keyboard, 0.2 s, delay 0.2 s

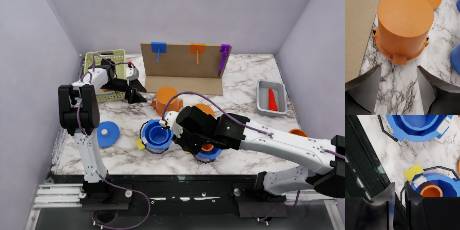R 46 666 247, -51 84 22, 40 1 92, 15. L -132 745 527, 94 34 6, 11 -12 -99, 57. Camera 852, 0 87 49, 100 0 0

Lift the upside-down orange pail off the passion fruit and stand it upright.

R> a1 r1 x1 L> f6 i2 e1 j1 x1
